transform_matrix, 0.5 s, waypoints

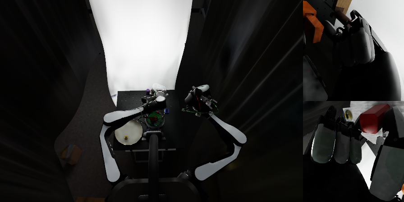R 451 -337 214, -4 -4 -100, -88 47 2, 26, tips 39 97 69, 43 48 76, 23 76 1, 39 72 -12, 53 71 -25. L 524 -41 159, -1 -27 -96, 100 -9 1, 29, tips 33 -101 76, 36 -49 83, 15 -76 10, 30 -76 -4, 44 -76 -15. Camera -127 35 1157, 54 -3 -84, -4 -100 1
right matrix: -0.473 -0.880 -0.043 0.451 -0.879 0.474 -0.041 -0.337 0.057 0.019 -0.998 0.214; gripper: 0.026; thumb: 0.039 0.097 0.069; index: 0.043 0.048 0.076; middle: 0.023 0.076 0.001; ring: 0.039 0.072 -0.012; little: 0.053 0.071 -0.025
left matrix: 0.086 0.996 -0.014 0.524 0.960 -0.086 -0.267 -0.041 -0.267 0.010 -0.964 0.159; gripper: 0.029; thumb: 0.033 -0.101 0.076; index: 0.036 -0.049 0.083; middle: 0.015 -0.076 0.010; ring: 0.030 -0.076 -0.004; little: 0.044 -0.076 -0.015

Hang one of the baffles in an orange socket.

right matrix: -0.465 -0.884 -0.046 0.451 -0.883 0.466 -0.047 -0.336 0.063 0.019 -0.998 0.214; gripper: 0.000; thumb: 0.040 0.097 0.068
left matrix: 0.092 0.996 -0.017 0.524 0.958 -0.093 -0.270 -0.042 -0.270 0.008 -0.963 0.160; gripper: 0.000; thumb: 0.033 -0.092 0.074; index: 0.036 -0.057 0.080; ring: 0.031 -0.076 -0.004
